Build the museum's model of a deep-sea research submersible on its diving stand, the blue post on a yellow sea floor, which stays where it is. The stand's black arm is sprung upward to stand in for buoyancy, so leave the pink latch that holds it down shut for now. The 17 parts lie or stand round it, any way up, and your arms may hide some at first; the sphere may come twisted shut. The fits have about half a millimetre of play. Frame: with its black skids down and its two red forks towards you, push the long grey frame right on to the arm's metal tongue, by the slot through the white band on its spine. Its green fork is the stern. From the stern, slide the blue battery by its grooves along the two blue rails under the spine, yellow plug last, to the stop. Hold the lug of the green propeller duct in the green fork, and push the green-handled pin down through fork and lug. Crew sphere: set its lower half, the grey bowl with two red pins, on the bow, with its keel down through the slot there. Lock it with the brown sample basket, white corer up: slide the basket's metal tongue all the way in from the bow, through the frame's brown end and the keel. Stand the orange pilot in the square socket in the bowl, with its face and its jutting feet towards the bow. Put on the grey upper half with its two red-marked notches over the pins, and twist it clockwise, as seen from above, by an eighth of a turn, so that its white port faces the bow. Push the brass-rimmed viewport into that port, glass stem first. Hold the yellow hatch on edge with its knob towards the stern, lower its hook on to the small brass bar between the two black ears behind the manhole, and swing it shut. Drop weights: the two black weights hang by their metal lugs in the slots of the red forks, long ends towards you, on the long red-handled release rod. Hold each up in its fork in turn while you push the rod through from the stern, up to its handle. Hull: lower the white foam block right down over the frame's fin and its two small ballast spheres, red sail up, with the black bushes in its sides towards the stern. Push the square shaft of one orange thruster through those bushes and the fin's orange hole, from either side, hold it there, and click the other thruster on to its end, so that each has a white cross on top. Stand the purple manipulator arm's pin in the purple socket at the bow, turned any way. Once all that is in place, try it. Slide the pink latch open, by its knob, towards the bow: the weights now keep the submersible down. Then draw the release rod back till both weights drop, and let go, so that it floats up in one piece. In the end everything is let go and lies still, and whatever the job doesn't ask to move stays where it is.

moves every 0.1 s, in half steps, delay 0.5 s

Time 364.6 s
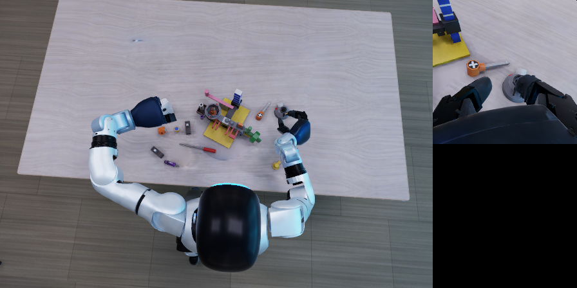C577 R566728330462556573586492551029e566701257 L458699318516596525598482507025e432663269

R504508506
R502510508502502502500
R501508510
R501510510502502502500
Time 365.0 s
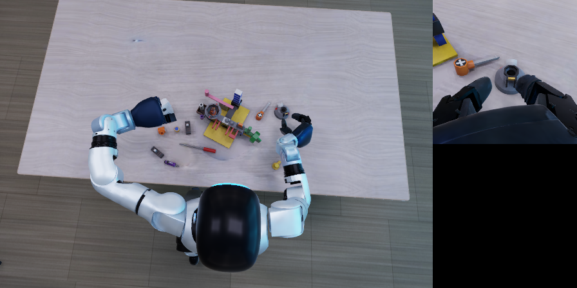C577 R570732330467553578592498540029e564702257 L458699318516596525598482507025e432663269

R503508510
R500502506
R498498504
R494494502
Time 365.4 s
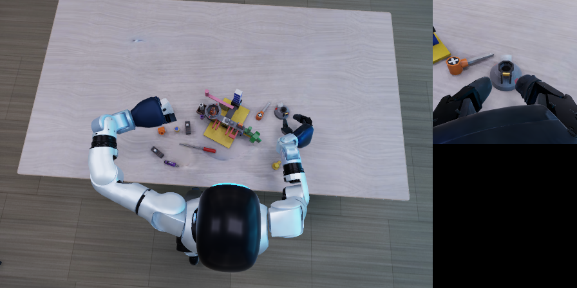C577 R571735331468553579593500537029e563702258 L458699318516596525598482507025e432663269

R496494502
R494492502
R494492502
R494494502
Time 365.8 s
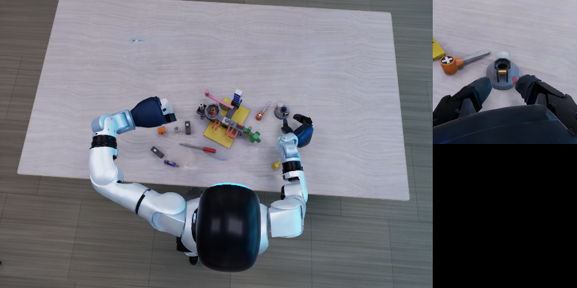C577 R572736331469553579593502536029e562702259 L458699318516596525598482507025e432663269

R496494502
R496494502
R496494502
R496494502
R496494502
R496494502
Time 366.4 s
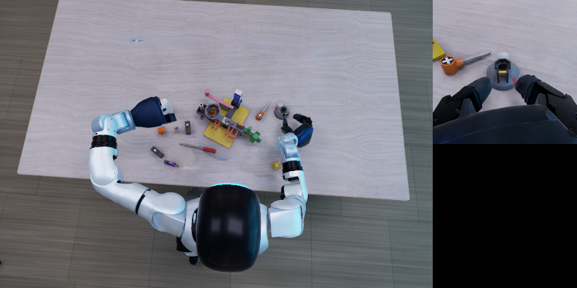C577 R572736332469552579593501536029e562702259 L458699318516596525598482507025e432663269

R496498500
R498500500
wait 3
R496508506
R495512512
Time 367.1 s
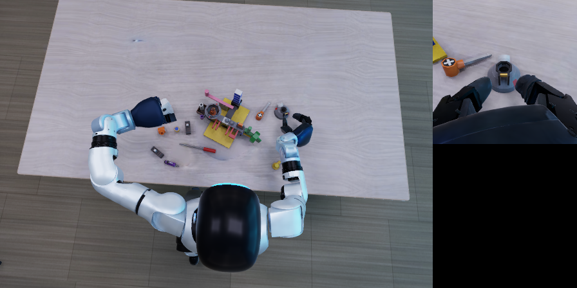C577 R571735332468552580593501537029e562702260 L458699318516596525598482507025e432663269

R493514514
R492510508
R494510508
R493508512
R493508514
R493508512
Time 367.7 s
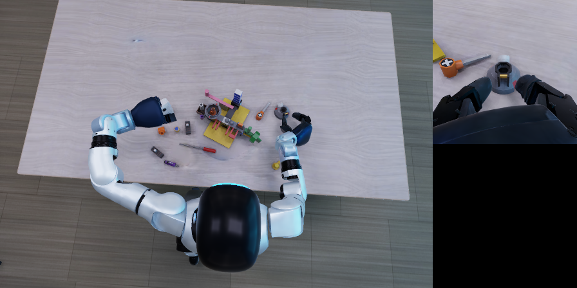C577 R571737334469552580593500537029e561702261 L458699318516596525598482507025e432663269

R493508510
R494506508
R494502504
R494500502
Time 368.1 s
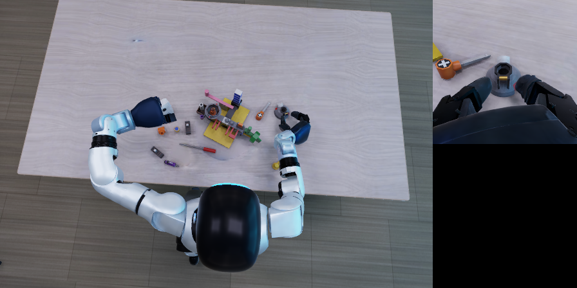C577 R570738335469552580593500537029e559701263 L458699318516596525598482507025e432663269

R494500502
R494500502
R494500502
R494500502
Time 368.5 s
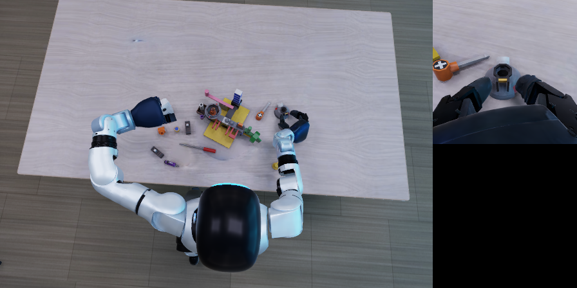C577 R570739336469552579593500536029e558701265 L458699318516596525598482507025e432663269

R494500502
R496498502
hold
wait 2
R498498502502498502500
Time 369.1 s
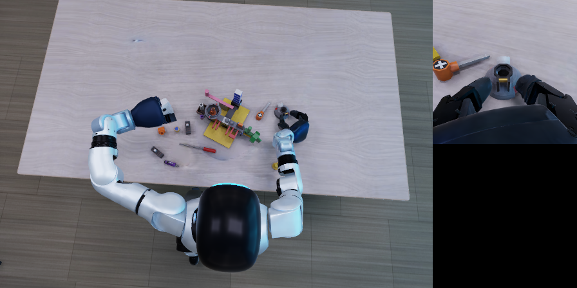C577 R569739336469552579593500537029e558701265 L458699318516596525598482507025e432663269

R496498502
R496498502502498502469
R498500500502500500469
R498500500500500500479
R500500500500500500488
R502500500500500500488
R502500500500500500488
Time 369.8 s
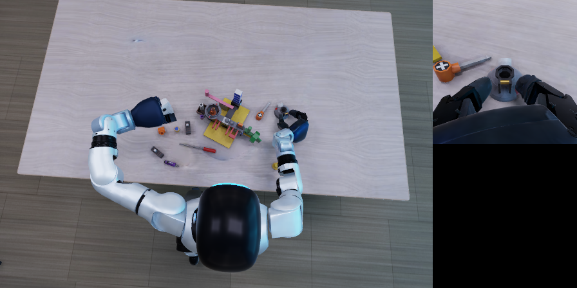C577 R569739337468551579593501537023e558701265 L458699318516596525598482507025e432663269

hold
hold
hold
hold
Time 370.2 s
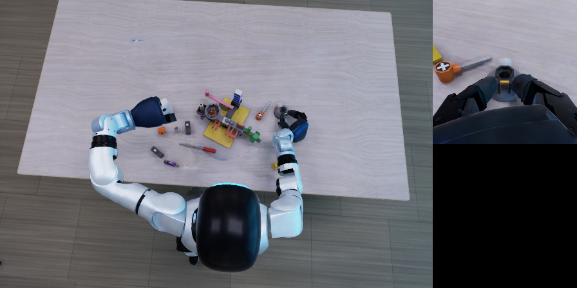C577 R568739337467551579593501538016e558701265 L458699318516596525598482507025e432663269

R502480500
R502462500
R485440491508496502490
R471430482512494501490
R442424473524486501490
R426422470534480498490
R414424465540476498490
R410422465542474498490
R410422465542476498490
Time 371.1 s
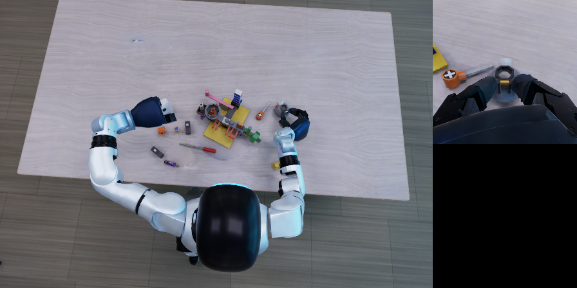C577 R566731336465549580591499540016e560702262 L458699318516596525598482507025e432663269

R410424463542476500490
R410424461542476500490
R411426459540476500490
R411426459540474500490
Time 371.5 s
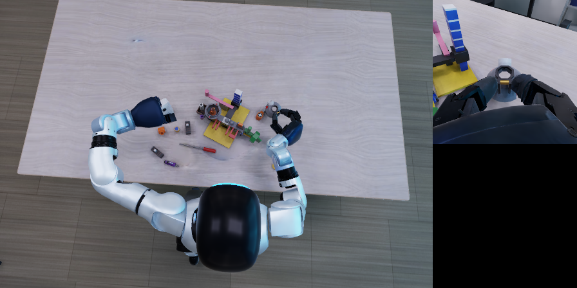C577 R553719330455533583585489551016e561704254 L458699318516596525598482507025e432663269

R413428459540476498490
R413430459540476498490e476510493
R411430459540476500490e470510498
R422434462536478500490
